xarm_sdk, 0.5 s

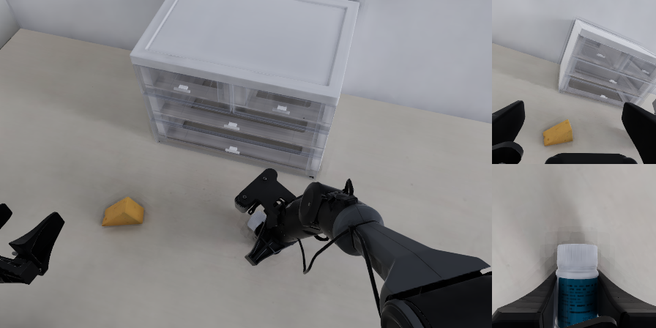R 338 -29 17, 17 37 -91, 90 -44 -1, 31. L 182 276 196, 98 -9 -19, -3 -95 32, 97. Camera 33 -78 692, 53 16 -83, 28 -96 0
right.set_servo_cartesian([337.9, -29.4, 17.1, -179.6, -24.0, 63.7])
right.set_gripper_position(272)
left.set_servo_cartesian([182.0, 275.5, 195.9, 121.4, -68.2, 55.1])
left.set_gripper_position(835)

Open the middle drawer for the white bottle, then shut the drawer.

right.set_servo_cartesian([340.5, -46.7, 83.2, -180.2, -25.0, 54.5])
right.set_gripper_position(233)
left.set_servo_cartesian([235.4, 252.6, 231.1, 147.8, -56.6, 27.8])
left.set_gripper_position(689)
